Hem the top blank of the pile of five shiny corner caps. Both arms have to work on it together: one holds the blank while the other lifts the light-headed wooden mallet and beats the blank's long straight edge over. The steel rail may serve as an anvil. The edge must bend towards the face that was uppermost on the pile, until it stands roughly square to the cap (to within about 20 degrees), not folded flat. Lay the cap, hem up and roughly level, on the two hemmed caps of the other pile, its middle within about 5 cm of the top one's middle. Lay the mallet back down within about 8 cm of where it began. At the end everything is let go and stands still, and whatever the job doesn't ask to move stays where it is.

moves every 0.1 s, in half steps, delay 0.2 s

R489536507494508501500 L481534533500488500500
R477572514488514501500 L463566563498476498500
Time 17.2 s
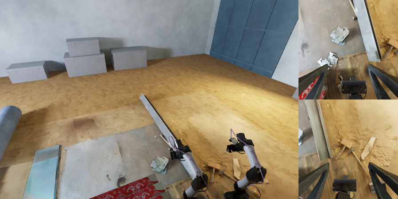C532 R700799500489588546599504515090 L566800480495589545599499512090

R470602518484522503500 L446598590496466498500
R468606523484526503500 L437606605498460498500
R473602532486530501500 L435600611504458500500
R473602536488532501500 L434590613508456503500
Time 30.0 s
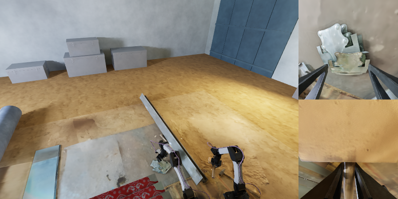C532 R682883511498600501591502458025 L537881534487599501567508574089

hold
hold
hold
hold
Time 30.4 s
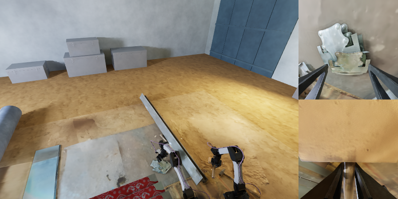C532 R682883511498600501591502458025 L537881534487599500567508574089

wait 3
L496514504
L494528503502500502500
L494536503
L494540503
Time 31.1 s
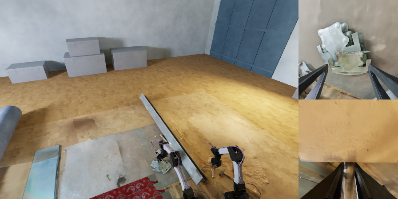C532 R682883511498600501591502458025 L537882533487599500567509574089

L494532505
L493528507
L494528505
L496530506
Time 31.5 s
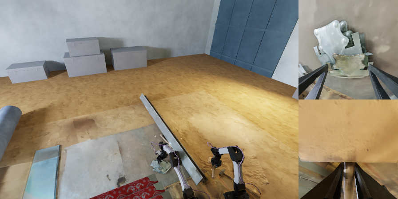C532 R682883511498600501591502458025 L537886533487599500567509574089

L492532501
L490532499
L490528499
L490524501
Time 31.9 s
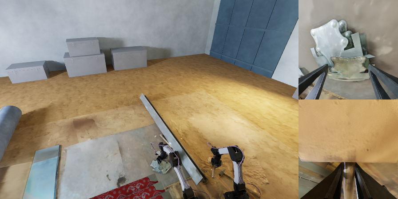C532 R682883511498600501591502458025 L537889533487599500567509574089

L490518497502498502500
L489514493502496502500
L487512489502492502500
L483498493504490502500
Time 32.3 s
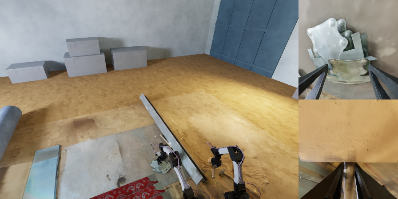C532 R682883511498600501591502458025 L537891533487599500567509574089

L480490494504490502500
L477486490504488502500
L475486486504484502500
L475484486504486502500
